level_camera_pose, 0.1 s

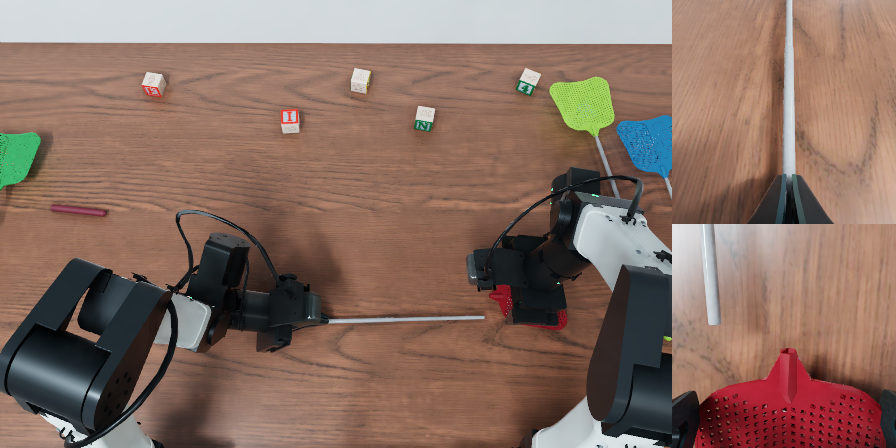R 247 857 264, -24 97 -5, 0 5 100, 85. L -39 867 227, 86 51 2, 1 1 -100, 5. Camera 893, -2 91 41, 100 2 0
R562714316476597495500505600085 L490717307586551502501501400005

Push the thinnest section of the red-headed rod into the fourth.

R562714313478598499499501600075 L490717307586551502501501400001
